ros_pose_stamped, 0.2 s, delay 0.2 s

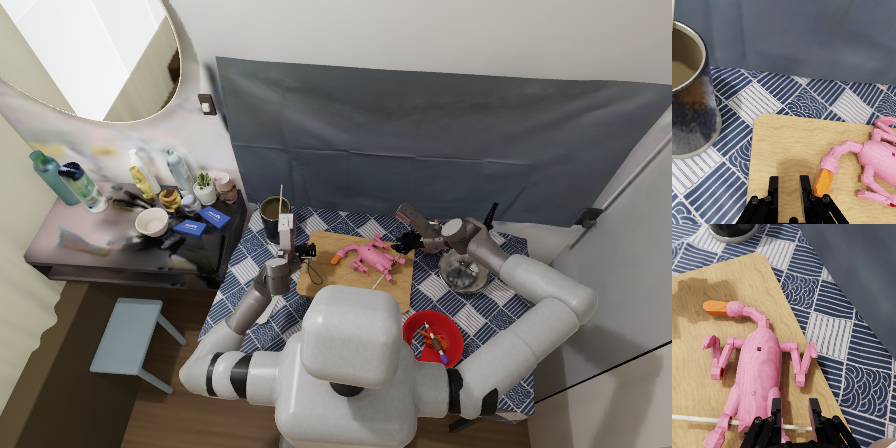R 512 -143 124, 32 57 -75, 87 -49 0, 25. L 471 143 141, 75 -24 -62, -10 -96 25, 19. Camera -181 10 1243, 56 4 -83, 7 -100 0
right_pose: {position: {x: 0.5118, y: -0.1434, z: 0.1241}, orientation: {x: -0.806, y: -0.475, z: -0.304, w: 0.177}}
right_gripper: {position: 0.0254}
left_pose: {position: {x: 0.4714, y: 0.1428, z: 0.1408}, orientation: {x: 0.900, y: 0.006, z: 0.416, w: 0.134}}
left_gripper: {position: 0.0191}

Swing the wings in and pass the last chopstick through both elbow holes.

right_pose: {position: {x: 0.5548, y: -0.1224, z: 0.0917}, orientation: {x: -0.750, y: -0.408, z: -0.462, w: 0.242}}
right_gripper: {position: 0.0263}
left_pose: {position: {x: 0.4844, y: 0.2288, z: 0.1846}, orientation: {x: 0.875, y: 0.033, z: 0.483, w: -0.002}}
left_gripper: {position: 0.0199}
